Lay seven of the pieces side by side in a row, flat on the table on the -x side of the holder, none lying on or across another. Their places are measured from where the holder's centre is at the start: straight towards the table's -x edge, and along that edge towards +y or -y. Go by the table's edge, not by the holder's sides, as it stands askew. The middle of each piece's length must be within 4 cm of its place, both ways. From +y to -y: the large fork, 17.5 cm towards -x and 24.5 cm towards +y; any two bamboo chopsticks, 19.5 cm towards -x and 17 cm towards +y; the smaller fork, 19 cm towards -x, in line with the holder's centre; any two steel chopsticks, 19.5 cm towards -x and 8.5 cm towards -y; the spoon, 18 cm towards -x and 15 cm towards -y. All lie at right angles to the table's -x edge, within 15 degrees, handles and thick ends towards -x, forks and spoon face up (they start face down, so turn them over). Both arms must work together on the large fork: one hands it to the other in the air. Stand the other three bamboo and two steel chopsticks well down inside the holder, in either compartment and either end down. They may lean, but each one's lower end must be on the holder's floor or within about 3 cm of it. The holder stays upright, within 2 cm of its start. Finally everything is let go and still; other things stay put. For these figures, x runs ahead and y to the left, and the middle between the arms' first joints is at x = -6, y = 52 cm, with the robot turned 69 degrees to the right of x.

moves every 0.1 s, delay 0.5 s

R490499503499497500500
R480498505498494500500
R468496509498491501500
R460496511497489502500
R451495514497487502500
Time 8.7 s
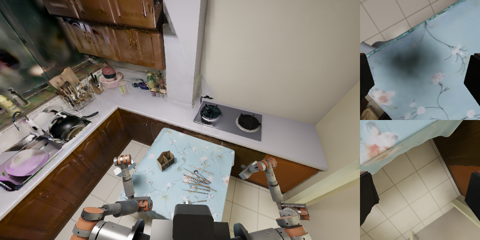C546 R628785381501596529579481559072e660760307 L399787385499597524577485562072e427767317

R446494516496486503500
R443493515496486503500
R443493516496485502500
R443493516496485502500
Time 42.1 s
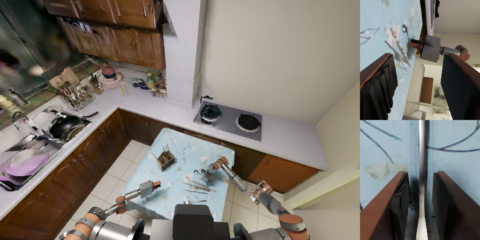C546 R553824389480597514557500582018e624760325 L462791361587522545519402510034e344759275

R500502500500501500483
R500501500499501499483
R500500500500500499495
R500500500500500500495
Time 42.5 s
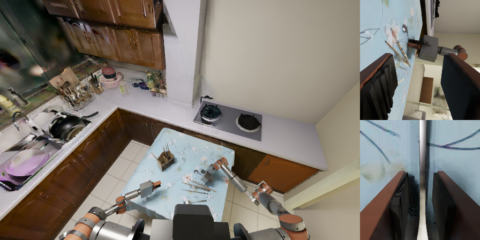C546 R553827389480597514557500582018e623760325 L462791361587522545519402510034e344759275

R501500500500500500495
hold
hold
hold
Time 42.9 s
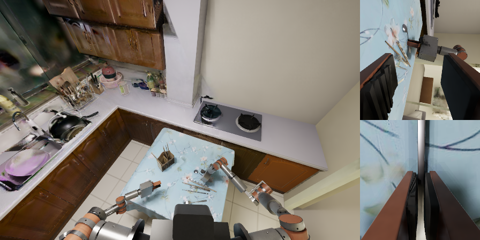C546 R553827390480597514557500582006e623760325 L462791361587522545519402510034e344759275

hold
R500491500
R500483500
R498473500499505500495
R496465498498511501495
R491472496497523501495
R488483494496533500495
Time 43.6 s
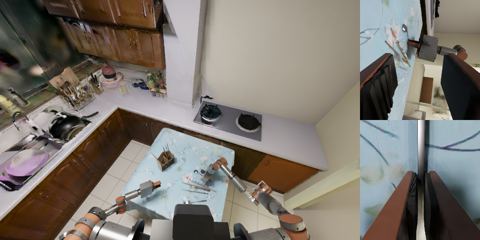C546 R553827389480597514557500582006e623760325 L462791361587522545519402510034e344759275

R484488491495537500495
R483489490494539501495
R483490490494539501495
R484491490494539501495
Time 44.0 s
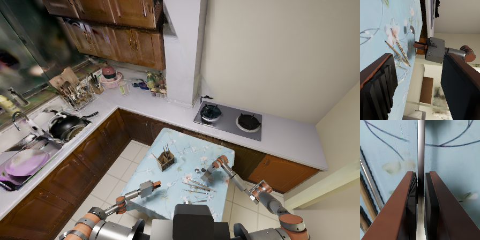C546 R553817387482598513568502573006e621759326 L462791361587522545519402510034e344759275

R483490489493540501495e458500487
R483490489493540501495e458497488
R482490489494538501495
R484491490494537500495
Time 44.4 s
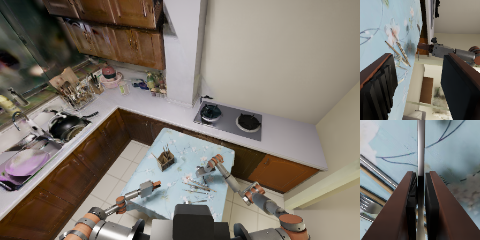C546 R547811385490599514597506524006e608760324 L462791361587522545519402510034e344759275

R486492491495534501495
R487492492495530501495
R489493494496524500495e488492502
R491494495497520500495e495493505
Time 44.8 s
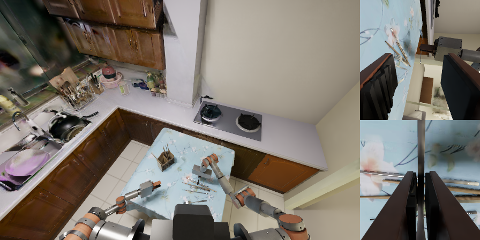C546 R540806381496600509593507463006e592760320 L462791361587522545519402510034e344759275

R495496497498515500495
R496497498498511500495
R497498499499506500495
Re504500504
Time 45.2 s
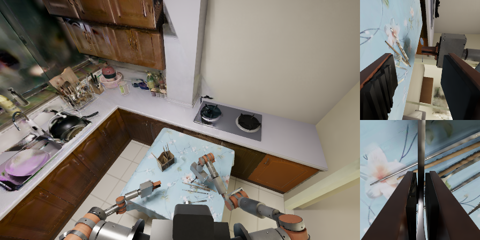C546 R535804377498600502564503423006e580757317 L462791361587522545519402510034e344759275

Re509500506 L510501500
L520502500
L533502500
L541503500
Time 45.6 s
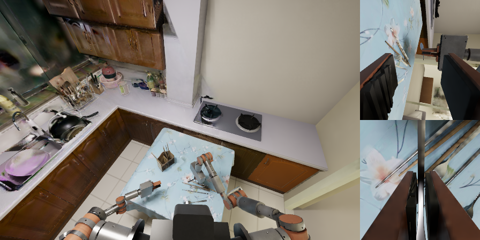C546 R533803375498600499547500412006e578755318 L462791361587522545519402510034e344760275

Re510500508 L553504499
Re512499509 L560505499
R502500502 L560503500
L556503502
